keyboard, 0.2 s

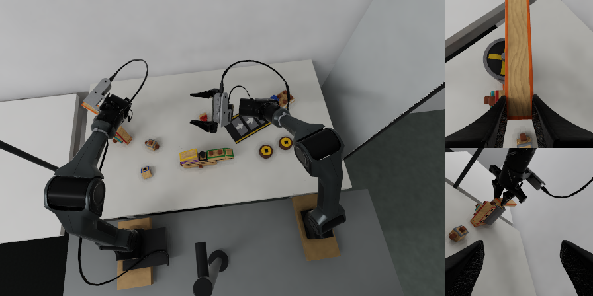R -104 703 419, -98 7 17, 8 -69 72, 88. L -387 755 408, -41 86 29, 52 -4 85, 31. Camera 908, -2 93 37, 100 2 0

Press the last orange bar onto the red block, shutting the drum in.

L> a2 r5 s6 i3 j1 x31
